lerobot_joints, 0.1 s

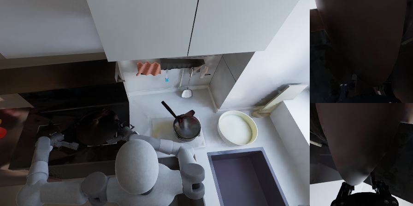R joints 43 2 -71 -92 -62 36 49, 471 199 96, 71 49 -50, 36 36 86, 33. L joints -67 84 93 -64 31 -50 16, 467 502 98, 71 -49 -51, -36 36 -86, 36. Camera -82 -50 1224, 53 -3 -85, -9 -100 -2
{"right_j1.pos": 43.0, "right_j2.pos": 2.3, "right_j3.pos": -70.7, "right_j4.pos": -92.2, "right_j5.pos": -62.5, "right_j6.pos": 35.8, "right_j7.pos": 49.4, "right_grip.pos": 46, "left_j1.pos": -67.0, "left_j2.pos": 84.0, "left_j3.pos": 93.0, "left_j4.pos": -63.6, "left_j5.pos": 31.3, "left_j6.pos": -50.2, "left_j7.pos": 16.1, "left_grip.pos": 51}

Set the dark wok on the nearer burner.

{"right_j1.pos": 43.5, "right_j2.pos": 2.4, "right_j3.pos": -72.5, "right_j4.pos": -91.8, "right_j5.pos": -60.3, "right_j6.pos": 36.5, "right_j7.pos": 45.6, "right_grip.pos": 38, "left_j1.pos": -65.8, "left_j2.pos": 81.9, "left_j3.pos": 93.5, "left_j4.pos": -61.6, "left_j5.pos": 33.2, "left_j6.pos": -50.5, "left_j7.pos": 21.2, "left_grip.pos": 44}
